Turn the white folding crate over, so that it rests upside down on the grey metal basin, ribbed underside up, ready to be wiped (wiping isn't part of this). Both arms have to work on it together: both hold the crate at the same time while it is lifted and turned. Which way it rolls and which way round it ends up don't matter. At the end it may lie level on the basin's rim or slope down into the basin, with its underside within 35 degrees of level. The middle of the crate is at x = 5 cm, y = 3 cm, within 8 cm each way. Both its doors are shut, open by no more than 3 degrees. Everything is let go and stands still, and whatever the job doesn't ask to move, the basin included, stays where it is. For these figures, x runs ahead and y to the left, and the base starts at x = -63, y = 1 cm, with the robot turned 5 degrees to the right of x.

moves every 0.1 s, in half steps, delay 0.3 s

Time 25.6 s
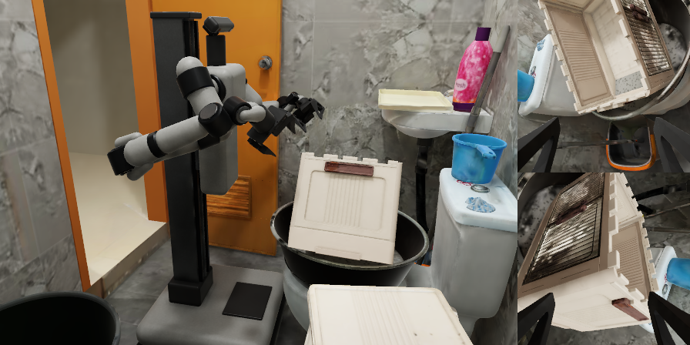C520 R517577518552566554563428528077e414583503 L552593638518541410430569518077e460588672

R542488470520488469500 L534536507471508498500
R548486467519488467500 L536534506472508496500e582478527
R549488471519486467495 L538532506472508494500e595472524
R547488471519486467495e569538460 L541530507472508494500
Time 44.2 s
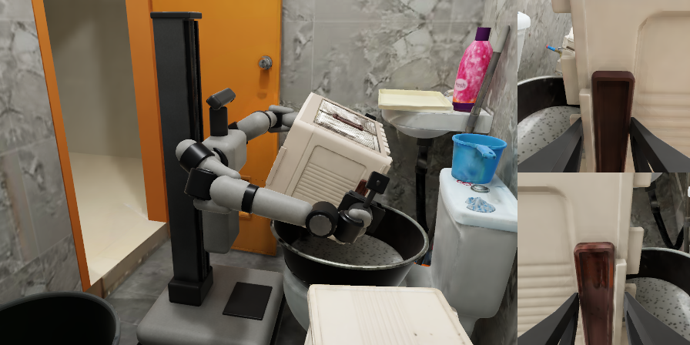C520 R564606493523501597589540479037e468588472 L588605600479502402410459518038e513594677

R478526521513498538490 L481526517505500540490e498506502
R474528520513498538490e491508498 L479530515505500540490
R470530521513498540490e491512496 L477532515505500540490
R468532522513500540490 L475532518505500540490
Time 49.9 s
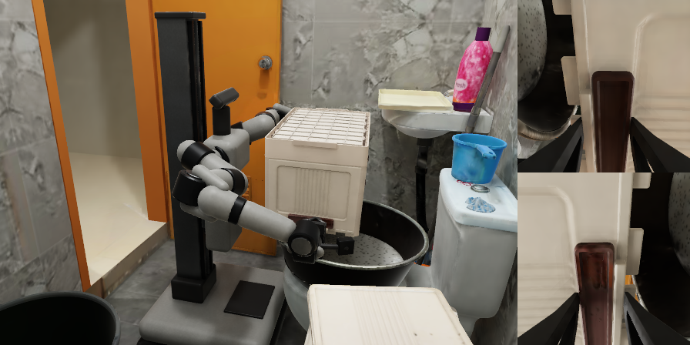C520 R540631507527500596499600500037e460591474 L569631613474502403500400498038e516593680

L499494496 B505513482
L499494498 B505513482
L499494498 B505513482
L499494496 B505513481
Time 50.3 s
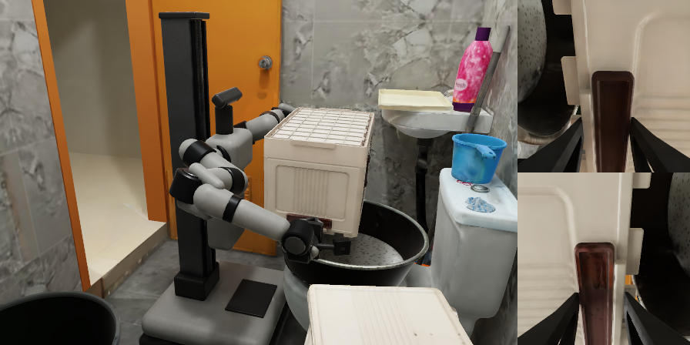C520 R538631507531500595499600500037e458591477 L572631611470502405500400498038e522593681

L499494496 B505513481
L499494498 B505513481
L499494498 B505513481
L499494496 B505513481
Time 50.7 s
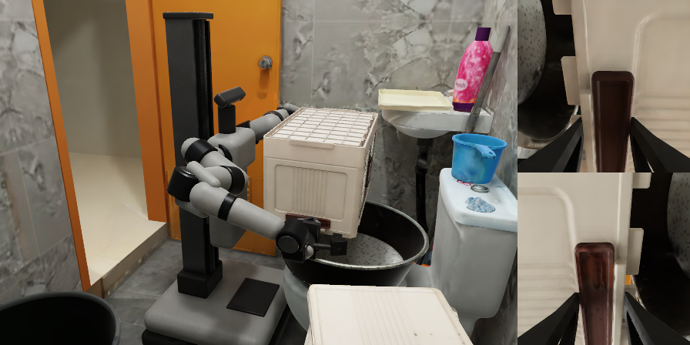C520 R537631507535500594499600500037e456591481 L575631610467502406500400498038e528593681

L499494496 B505513482
L499494498 B505513482
L499494498 B505513482
L499494498 B505513481
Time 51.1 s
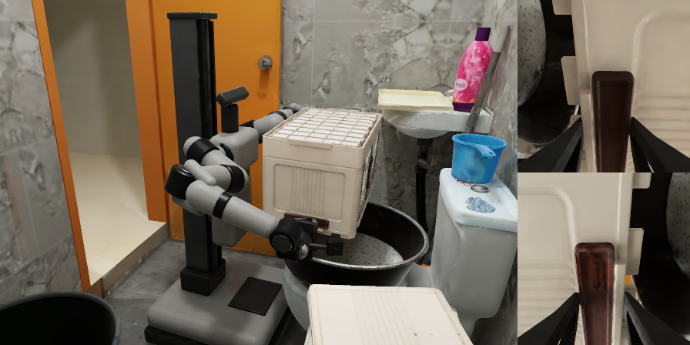C520 R536631507538500592499600500037e454591484 L578631609463502407500400498038e533593682

L498494496 B505513481
L498494496 B505513481
L498494496 B505514481
L498494496 B505514482
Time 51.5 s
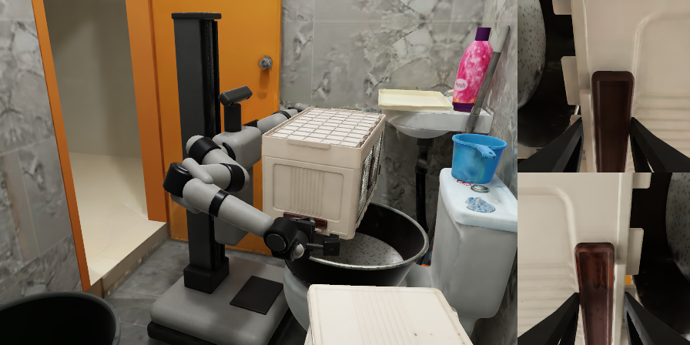C520 R535631507542500591499600500037e452591487 L581631607459502409500400498038e540593682

L499494498 B505514482
L499494498 B505513482
L498494496 B505513481
L498494496 B505513481
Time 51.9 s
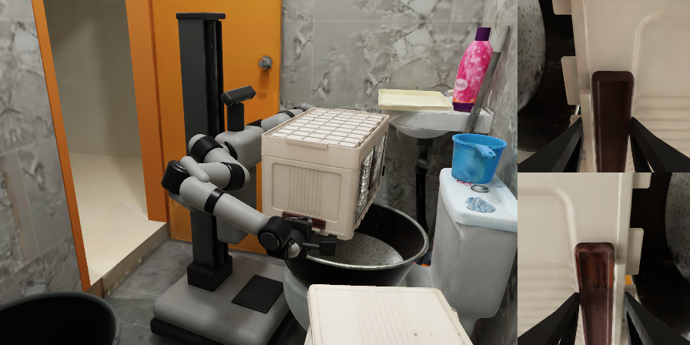C520 R534631507545500589499600500037e450591491 L584631605456502410500400498038e545593682

L499494498 B505513481
L498494496 B505513481
L498494497 B505513482
L499494498 B505513481
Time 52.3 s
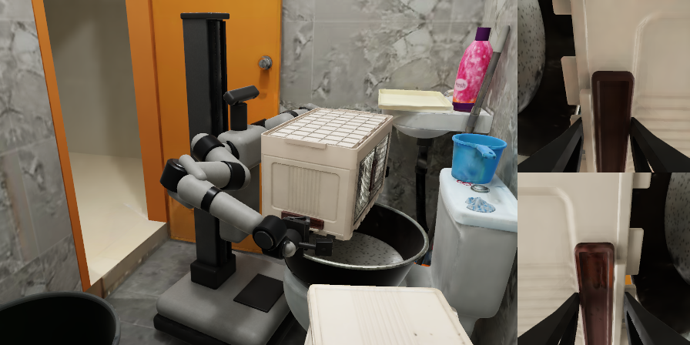C520 R533631507549500587499600500037e448591495 L587631604452502412500400498038e551593681

L499494498 B505513481
L498494497 B505513481
L498494497 B505513482
L499494498 B505513482
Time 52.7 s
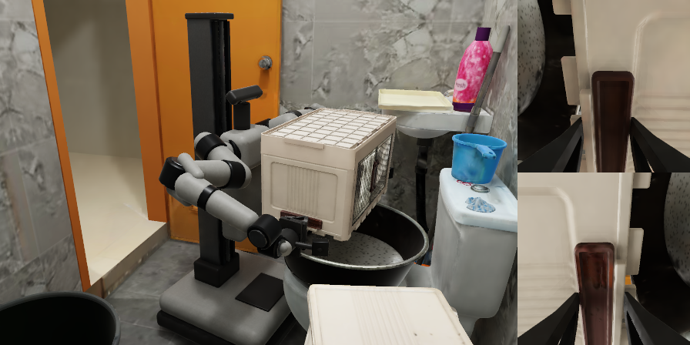C520 R532631508552500585499600500037e447591498 L589631602449502414500400498038e557593681

L499494498 B505514482
L498494497 B503510487
L498494497 B502507492
L499494498
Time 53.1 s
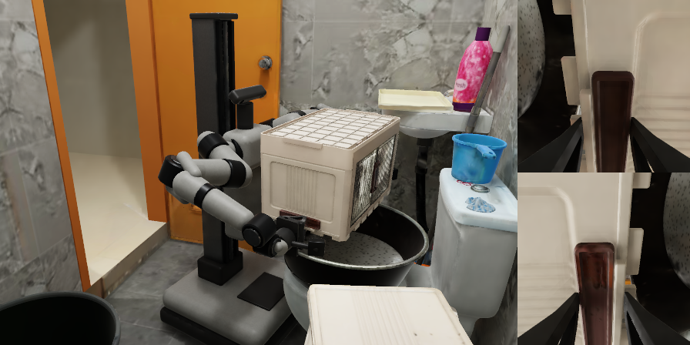C520 R531631508556500583499600500037e446591502 L592631600445502416500400498038e563593680

L499494498
L498494497
L498494497
R500502500 L498502497
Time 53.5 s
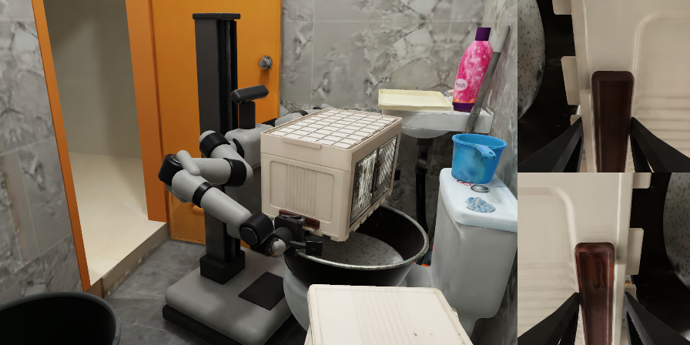C520 R531631508557500582499600500037e445591504 L594631599444502417500400498038e566593680

R502506499 L498508497
R512518492496500501490 L508522490498500501490
R521524485 L519532485496500501490
R531526478494500502490 L529538478
R534528479 L530536477497502502490
R528522481 L524526479
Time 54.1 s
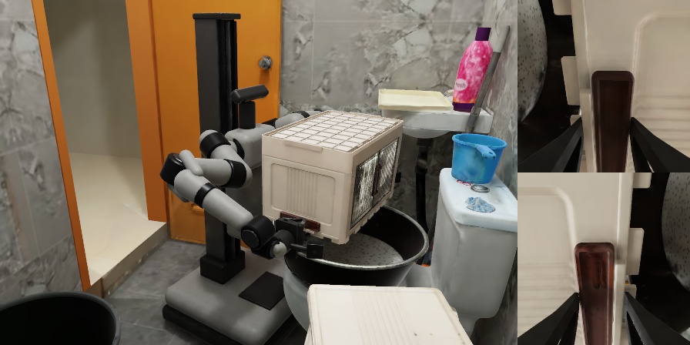C520 R532633508557500582499600500037e448590503 L595634598444501417500400499038e567596679

R525516483496500501490e530514494 L519516482
R525508483e524516496 L519506485e515496473
R521508485494500502490 L514504485e513486474
R517508486 L513504486
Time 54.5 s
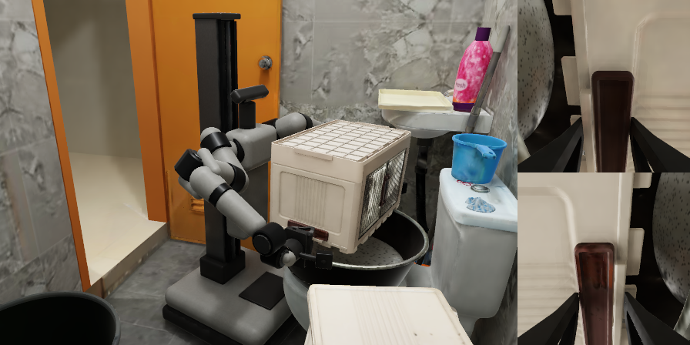C520 R537638505557502582497600500037e457587502 L600642595444498417502400501038e570607674

R517502486493498500490 L511502488498502497490
R512502489493498500490 L508498490
R512504492e507508500 L507498493e507480483
R512504492e507510500 L509500492e509476482
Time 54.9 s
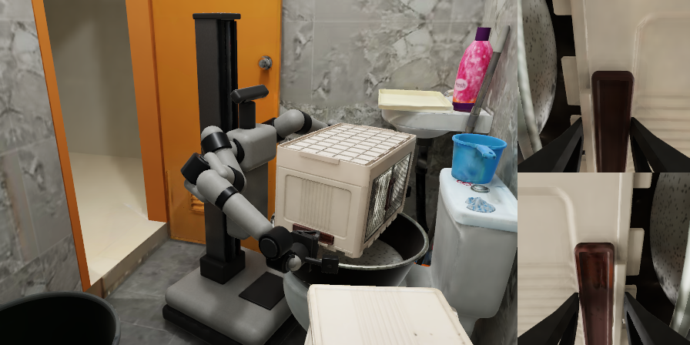C520 R541640503557502582497600500037e461590501 L604644593445497417503400501038e573607669

R510504490494500502490 L510494490
R512500489494500502490 L508498490
R512500492493498500490 L505496494
R508504494493498500490 L504498495
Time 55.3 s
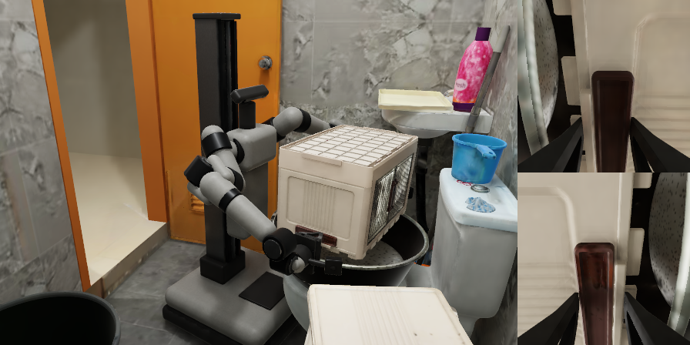C520 R543641502557502582497600499037e463592501 L606645592445497417503400502038e574606666

R505508497493498500490 L501504497
R502508496494500502490 L498502497
R502502496494500502490
R502502496494498502490
